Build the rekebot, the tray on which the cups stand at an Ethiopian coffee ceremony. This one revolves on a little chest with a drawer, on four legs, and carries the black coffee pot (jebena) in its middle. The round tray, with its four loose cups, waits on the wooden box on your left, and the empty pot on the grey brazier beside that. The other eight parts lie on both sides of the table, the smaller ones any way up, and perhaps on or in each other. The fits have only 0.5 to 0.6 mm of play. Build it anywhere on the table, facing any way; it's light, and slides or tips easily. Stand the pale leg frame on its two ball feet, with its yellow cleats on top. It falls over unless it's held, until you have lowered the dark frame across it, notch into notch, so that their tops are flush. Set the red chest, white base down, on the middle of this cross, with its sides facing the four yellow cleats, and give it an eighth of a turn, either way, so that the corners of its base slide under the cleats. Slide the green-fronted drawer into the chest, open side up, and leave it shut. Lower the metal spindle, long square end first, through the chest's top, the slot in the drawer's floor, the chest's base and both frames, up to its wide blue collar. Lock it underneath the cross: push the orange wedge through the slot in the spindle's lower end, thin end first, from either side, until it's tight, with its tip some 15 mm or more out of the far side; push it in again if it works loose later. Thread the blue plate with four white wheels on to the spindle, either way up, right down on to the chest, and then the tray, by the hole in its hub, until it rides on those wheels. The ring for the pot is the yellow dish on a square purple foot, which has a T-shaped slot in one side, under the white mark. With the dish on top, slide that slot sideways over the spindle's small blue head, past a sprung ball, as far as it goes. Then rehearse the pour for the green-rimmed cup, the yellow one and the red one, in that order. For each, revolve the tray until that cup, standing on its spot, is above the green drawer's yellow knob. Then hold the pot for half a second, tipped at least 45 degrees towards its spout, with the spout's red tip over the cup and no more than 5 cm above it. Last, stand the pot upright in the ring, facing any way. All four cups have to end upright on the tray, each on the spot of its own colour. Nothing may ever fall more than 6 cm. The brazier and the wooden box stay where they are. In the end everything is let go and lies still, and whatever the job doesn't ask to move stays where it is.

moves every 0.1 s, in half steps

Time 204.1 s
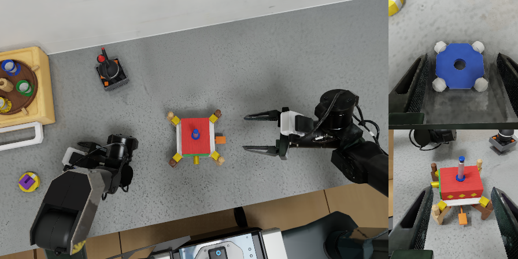C577 R531668289405531508508501600059 L418721282419550529533499594065

L499504496498500500460
L499504496498500500460
L499504496498500500460
L499504496498500500460
L499504496498500500460
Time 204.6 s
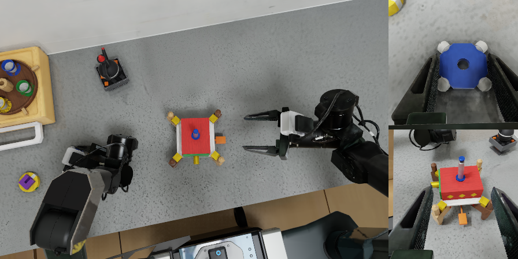C577 R531668289405531508508501600059 L418721282418550529533499594049

hold
hold
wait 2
L504490501502502498490
L505476503
L514454511500506498490
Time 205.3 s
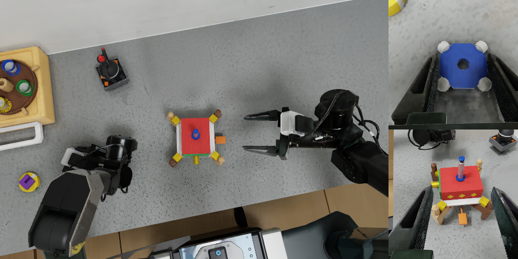C577 R531668289405531508508501600059 L418721281419552528534501594049

L521440518498510498490
L549432542500526490490
L571436553497538483490
L590436559498546481490
L599434558499550484490
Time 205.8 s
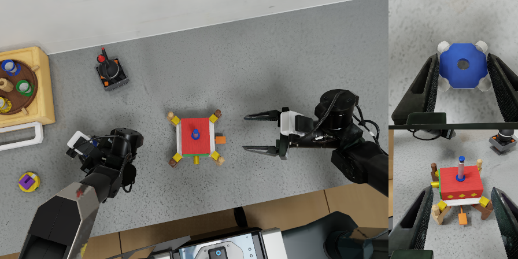C577 R531668289405531508508501600059 L433710289437564544560503580049

L602430553501552486490
L601428544503554486490
L600422538506554489490
L602420532508554489490
L605424527510558492490
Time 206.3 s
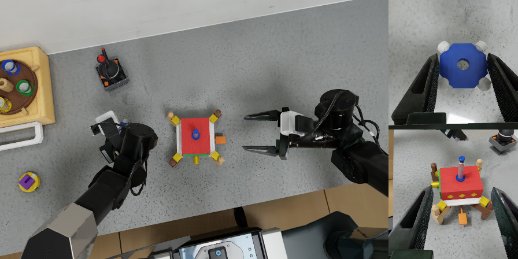C577 R531668289405531508508501600059 L458697298472571564591498542049

L608426521513560494490
L609428515517560495490
L610428510519560496490
L606424503523560496490
L605422496527560497490
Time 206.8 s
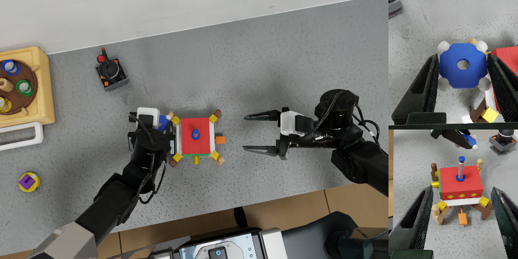C577 R531668289405531508508501600059 L484685299514565575599494486049

L598422489529556500490
L592428479529554500490
L571452481523540498490
L552472486518526500490
L528494491510510502490
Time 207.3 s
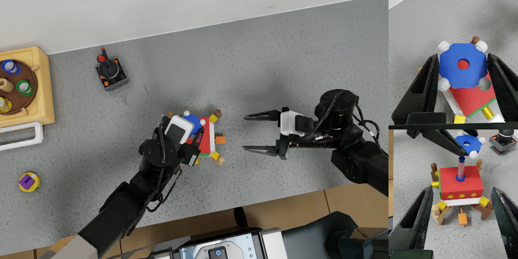C577 R531668289405531508508501600059 L502675296542552574587500451049

L513500496
L504498501
L500496502
L500490502
L500488502
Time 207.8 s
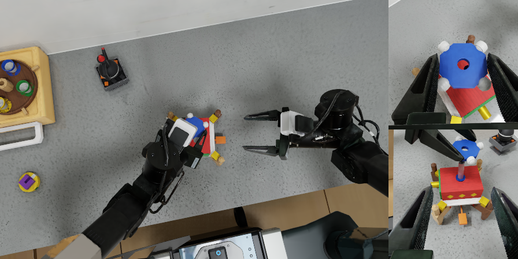C577 R531668289405531508508501600059 L503676295543552574586500450049

L500488502
L500486502
L502490502
L502494502
hold
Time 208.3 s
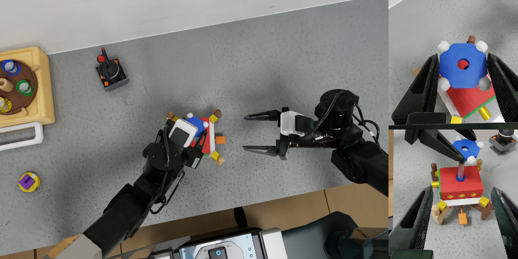C577 R531668289405531508508501600059 L503676295542551575587501450049

hold
L502500498
L505502495
L507508493
L505514493
L503514495
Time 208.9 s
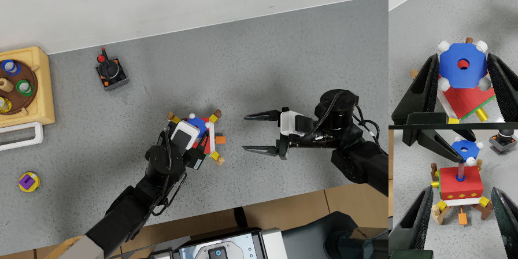C577 R531668289405531508508501600059 L504676294543550576587501450049

L501516496
L501516496
L498516498
L498512498
L498510498
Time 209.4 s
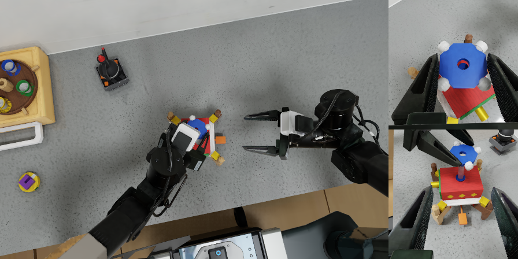C577 R531668289405531508508501600059 L504678294543550576587501450049

L498508498
L498508498
L498504498
L498504500
L498504500
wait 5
L502500500
L502498502
L504498503
L504502503
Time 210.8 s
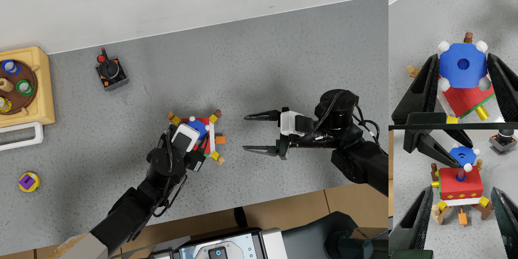C577 R531668289405531508508501600059 L504679294542550575587501450049

L503500505
L503500505
hold
hold
hold
hold
